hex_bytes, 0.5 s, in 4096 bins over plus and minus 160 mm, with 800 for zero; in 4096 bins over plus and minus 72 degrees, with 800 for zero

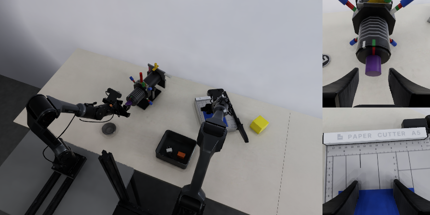R 284 1101 765, -4 87 50, 99 -1 10, 51. L -190 1029 741, 46 62 64, 81 1 -59, 44. Camera 1154, 0 82 58, 100 0 0

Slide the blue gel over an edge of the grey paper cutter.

71080B7808017FD7F77F38008008008008008008E4
